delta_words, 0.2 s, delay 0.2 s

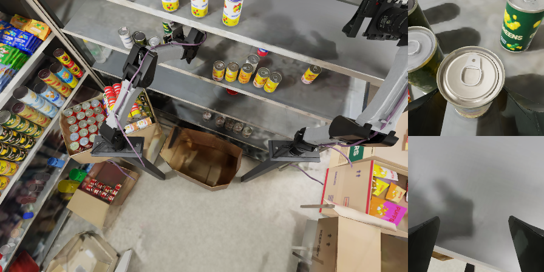R 485 459 509, 4 53 85, 100 1 -5, 87. L -165 827 789, -66 23 72, 74 5 67, 58. Camera 881, 2 95 33, 100 -2 0

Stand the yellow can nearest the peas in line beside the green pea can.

R tipaway 0 L up 22 away 2 tipaway 2 ccw 1 tipright 1 close 42
